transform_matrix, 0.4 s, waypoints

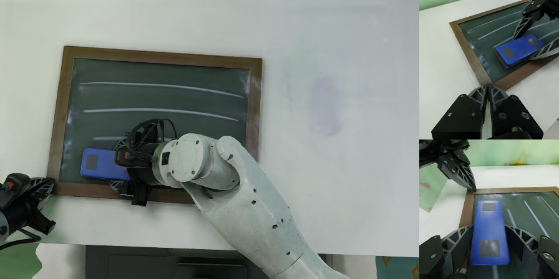R 282 180 21, 5 71 -71, 100 -8 -1, 57. L 242 310 24, 49 -31 -81, -54 -84 -1, 0. Camera 155 2 960, 19 1 -98, 4 -100 0
right matrix: 0.058 0.997 0.051 0.282 0.704 -0.078 0.706 0.180 0.708 -0.005 -0.706 0.021; gripper: 0.057
left matrix: 0.679 -0.543 0.495 0.242 -0.445 -0.840 -0.312 0.310 0.585 -0.008 -0.811 0.024; gripper: 0.000

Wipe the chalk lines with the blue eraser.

right matrix: 0.065 0.996 0.065 0.284 0.703 -0.092 0.705 0.184 0.708 0.000 -0.706 0.022; gripper: 0.016
left matrix: 0.688 -0.540 0.485 0.239 -0.441 -0.842 -0.312 0.311 0.577 0.001 -0.817 0.021
